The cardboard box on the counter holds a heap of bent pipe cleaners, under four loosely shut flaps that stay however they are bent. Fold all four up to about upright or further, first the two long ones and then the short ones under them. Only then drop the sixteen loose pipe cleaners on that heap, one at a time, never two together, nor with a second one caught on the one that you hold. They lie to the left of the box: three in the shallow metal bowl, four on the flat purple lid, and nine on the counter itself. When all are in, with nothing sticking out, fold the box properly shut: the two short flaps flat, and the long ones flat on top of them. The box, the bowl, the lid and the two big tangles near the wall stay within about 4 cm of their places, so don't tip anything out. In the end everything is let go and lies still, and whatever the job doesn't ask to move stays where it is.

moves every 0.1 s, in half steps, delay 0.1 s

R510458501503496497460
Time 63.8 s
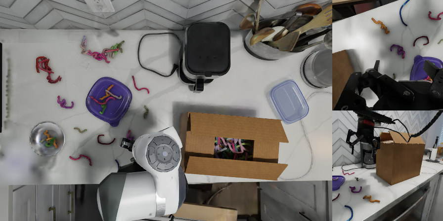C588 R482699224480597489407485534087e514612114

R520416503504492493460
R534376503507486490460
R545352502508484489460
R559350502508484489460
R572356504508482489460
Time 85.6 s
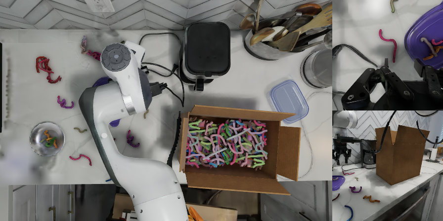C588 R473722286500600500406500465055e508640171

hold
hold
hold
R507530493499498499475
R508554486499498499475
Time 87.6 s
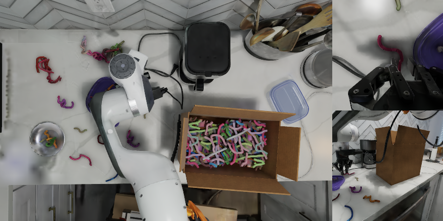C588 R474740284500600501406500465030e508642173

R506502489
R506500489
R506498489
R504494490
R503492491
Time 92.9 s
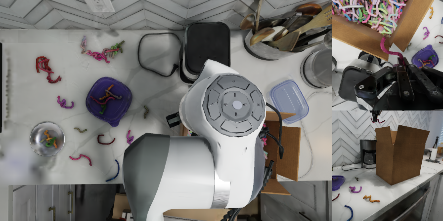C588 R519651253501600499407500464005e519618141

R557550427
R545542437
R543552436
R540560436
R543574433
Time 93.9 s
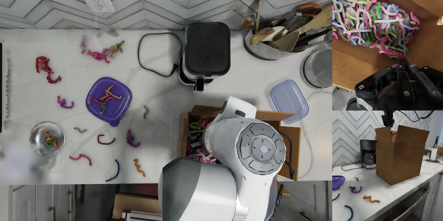C588 R534669238501600498407500463005e518613122

R519560457
R515554465504504501495
R511550469504502501495
R511544472
R511538474506502503495
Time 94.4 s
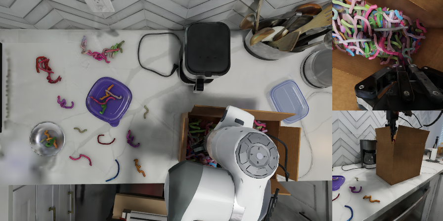C588 R537679234501600497407500464005e518613117

R511530477507502501495
R510524479507502501495
R508522480507502501495
R508522480504502501495
R508522480
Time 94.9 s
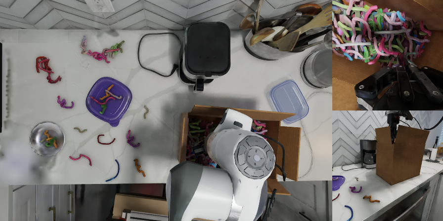C588 R538684232501600498407500463005e518612116

R507518482504504501495
R507512484506504500495
R506508486507502501495
R506504486507502501495
R506504486506502500495
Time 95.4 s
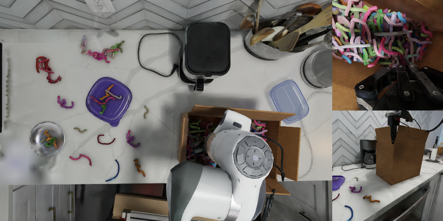C588 R538686232501600498407500464005e517612115

R506504486
R506504486
R503502489
R500500494
hold
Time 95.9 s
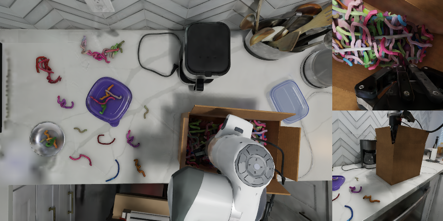C588 R539687230501600500407501465005e517612113

hold
R500502503
R500502503
R500502503
R500500506
R500500506
R500500506
R500500506
R499500504
hold
R500498503
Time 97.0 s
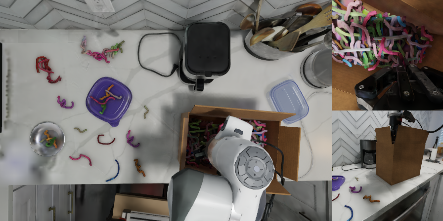C588 R539687230501600500407501464005e517612112

R500498503
R500496503
R499450504499500501540
R496404504499500501540
R483366506499508501540
R475348509499516501538
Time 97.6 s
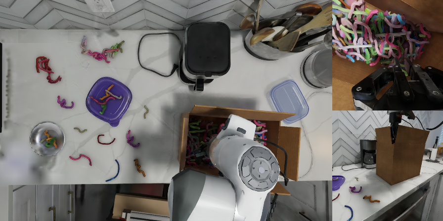C588 R539680231500600501407501464021e517612113

R453352516496526501529
R434364525494534500519
R421400532494534500510
R415430535493532499500
R417450533492530500500
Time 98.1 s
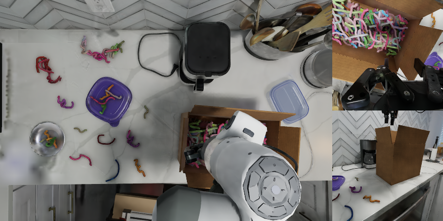C588 R529654234500600504403501477055e517613117

R441470523492524500500
R439484522494524500500
R432496520494526500500
R417502519494528500500
R431502510493522499500
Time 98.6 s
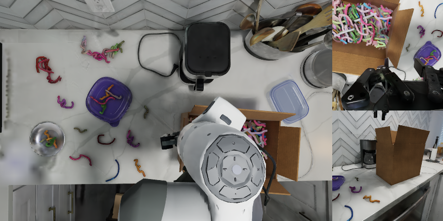C588 R515650241499600503401500489055e516613124

R434514510494522497500
R435526512496524499500
R429538515496528499500
R445530513497524497500
R449544515499524496500
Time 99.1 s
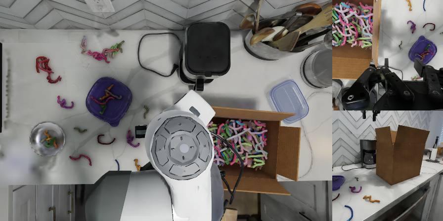C588 R502654244499600500400499499055e515614129

R453558516499524496500
R452572515499526496500
R465562507500522494500
R472568506500524494500
R479574504500526494500
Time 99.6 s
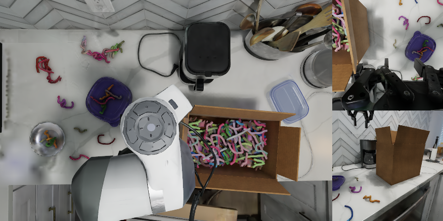C588 R493663248498600499400498509055e514615132

R480586506500528494500
R486572500500522494500
R490578499501522493500
R493582499501524493500
R494592500501526493500
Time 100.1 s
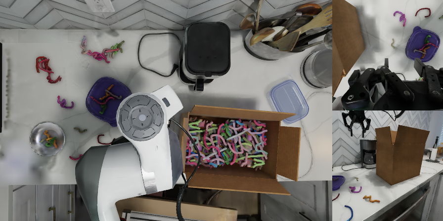C588 R488677251497600500402497521055e514616134

R499574496500522492500
R500578494500522492500
R500582497500524492500
R500592497501526493500
R501576496501520493500
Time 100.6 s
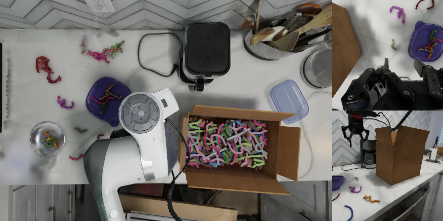C588 R487692253497600500406497533055e514616136

R501578493500520492500
R500582494500522492500
R499588496500524492500
R499574493501520493500
R499568493501516493500
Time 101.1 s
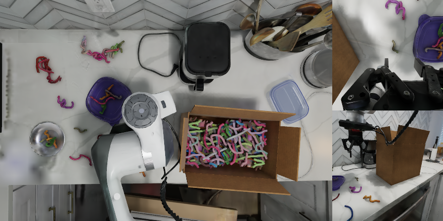C588 R486707255497600499410498543055e514617139

R499556490501512493500
R499550490501508493500
R500544489501506493500
R500538489501506493500
R500532489501506493500
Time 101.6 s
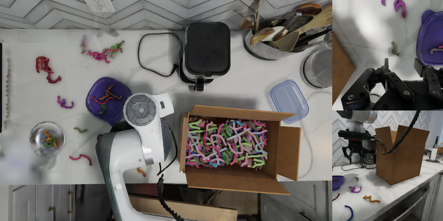C588 R485716256497600500411497546055e514619142

R500528489501506493500
R500526489501506493500
R500524489500506492500
R500524489500506492500
R500520489501506493500
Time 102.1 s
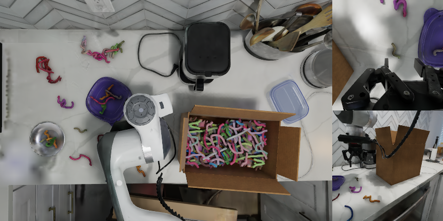C588 R485721256497600500412498547055e513619144

R503514489500504494500
R504510487500504494500
R504506487500504494500
R504506487501504493500
R504504487501504493500
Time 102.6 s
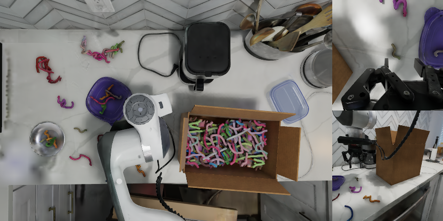C588 R484723256498600499412498547055e513620144

R503504489500504494500
R501500490
R501498493
R503496494
R503496494
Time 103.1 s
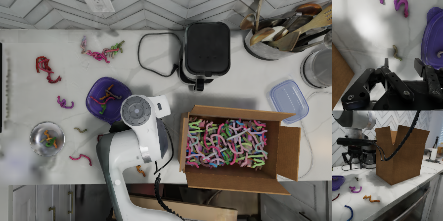C588 R484724255500600499413500549055e513620144

R503496497
hold
hold
hold
hold
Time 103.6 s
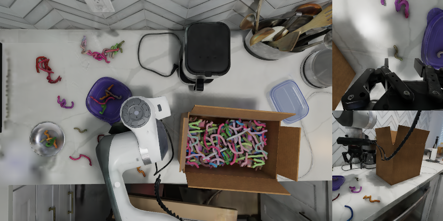C588 R485723254500600500413500549055e513619143

R501532501500500500479
R503554500500500500479
R504570501500500500482
R503558503500500500492
R501554507
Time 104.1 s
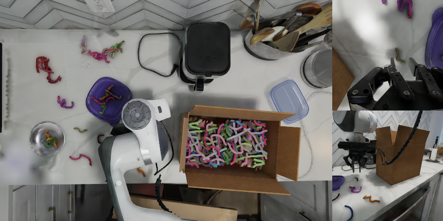C588 R485728253501600500413500549033e513619144

R500546508
R500542508
R500538508
R500532508
R500530508
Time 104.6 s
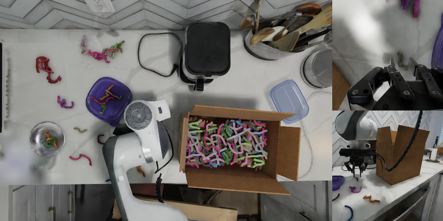C588 R485736253501600500413500549034e513621147

R499528510
R499528510
R499528510
R500522508
R500516508
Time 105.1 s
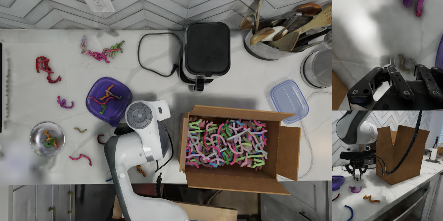C588 R485740253500600500413500549034e513622149

R500510508
R500508508
R497508509
R497508509
R497506509
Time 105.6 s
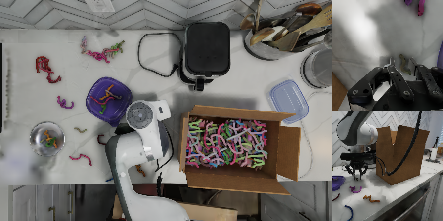C588 R486741253500600500413500549034e513622149

R499502507
R499502507
R499502504
R499502504
hold
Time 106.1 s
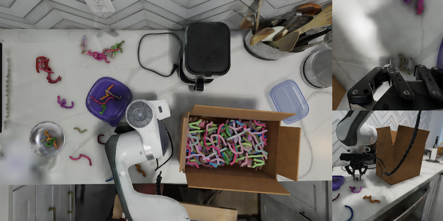C588 R485742254500600500413500549034e513622150

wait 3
R501502496
R501502496
R501502496
R501502496
R501502496499500501466
R501502496499500501466
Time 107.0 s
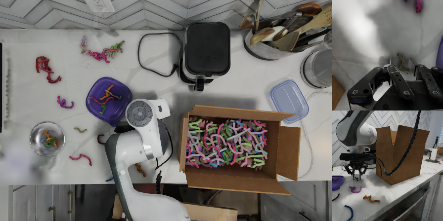C588 R485742255500600501413500549032e513623151

R500502497499500501469
R497502494499500501480
R497502494499500501490
R497502494499500501492
R497502494499500501492
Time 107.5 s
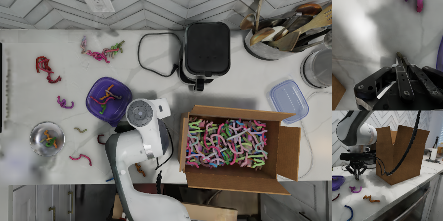C588 R486741255500600500413500549007e513622150

R497502494499500501493
R497502494
R497502494
R497502494
R497502494
R500456494
R500408494
R504360496
R507322499
R508352500506496500493
R513352496506496500493
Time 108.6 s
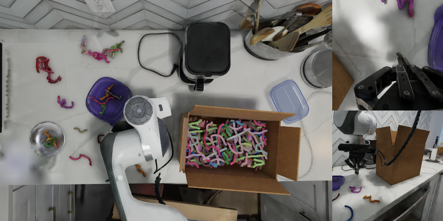C588 R485728254500600498414501551007e513620146

R518354496503496500493
R524338496
R530324498504496501493
R535318495504496501493
R541318493504496501493
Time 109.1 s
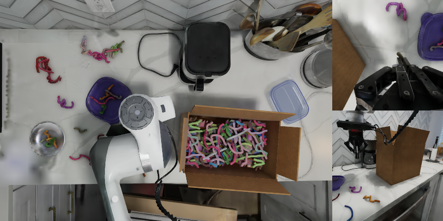C588 R487706253501600498414502551007e513617138

R547322490504496501493
R551326488504496501493
R559332485504496501493
R566336484504496501493
R582346480504496501493
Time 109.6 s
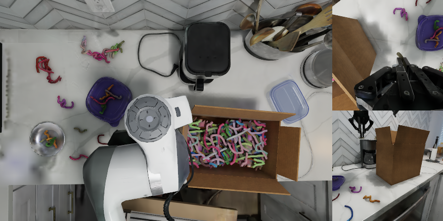C588 R496674249501600498414502550007e514615132

R593354474
R599388471
R599416471
R596440468
R569458475
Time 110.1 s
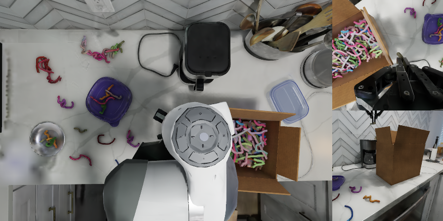C588 R511656245501600498414501550007e516615130

R565482474
R568500471
R577516464
R563512470506498500493
R558526473508498500493
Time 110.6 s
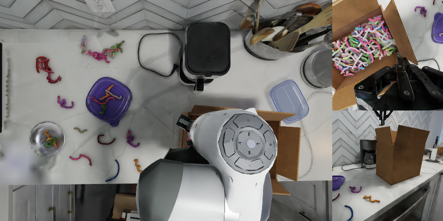C588 R525656241500600496413502550007e518614127

R554538474510496499493
R558552473510496499493
R548538474510498499493
R546544476510498499493
R542550477510498499493
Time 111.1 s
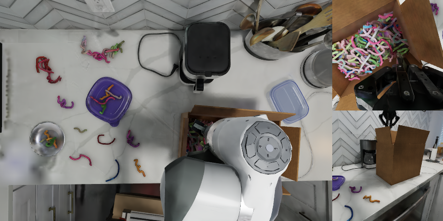C588 R534667238500600495413502550007e518613123

R544558478510496499493
R537546480510496499493
R531540483510496499493
R525530486511498497493
R523524488511498497493
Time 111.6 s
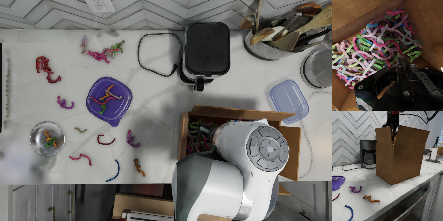C588 R539678236499600495413502550007e519613121

R523518488511498497493
R521512490510496499493
R520506491510496499493
R520502494511496497493
R518498496511498497493
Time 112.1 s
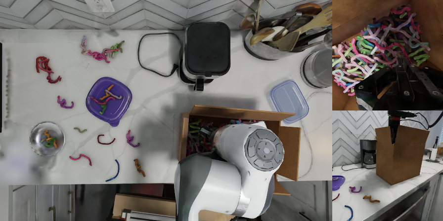C588 R541686234499600495413502550007e519613119

R518498496511498497493
R518498496510496499493
R516492496510496499493
R514488497510496499493
R513482498511498497493
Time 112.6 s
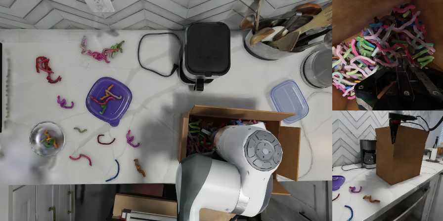C588 R542689234499600495413502550007e519613119

R511480500511498497493
R513480498511498497493
R513480498510498499493
R510482496507498499493
R506488497
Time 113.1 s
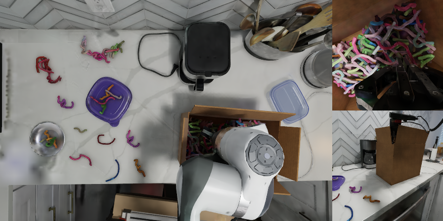C588 R544688234500600498413501550007e518613117

R501494499
hold
R500504503
R500504503
R499502504
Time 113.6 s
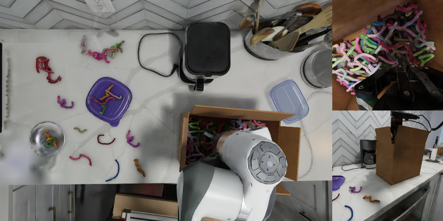C588 R544687233500600500413500549007e518612115

R500502506
R500500506
R500500506
R500500506
R501500504
R501498504
R501498504
R500496503
R500496503
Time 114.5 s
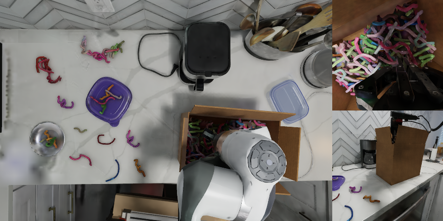C588 R544687233500600500413500549007e518612116

hold
hold
hold
hold
hold
R483456486500500500537
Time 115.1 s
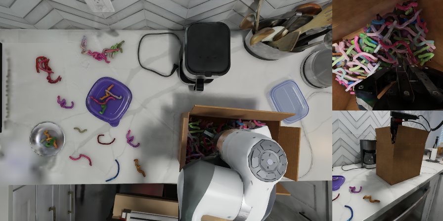C588 R544687234500600500413500549007e518612116

R467410476500500500537
R449374461500494500535
R435354447500488500526
R422358434500484500516
R415368427500480500506
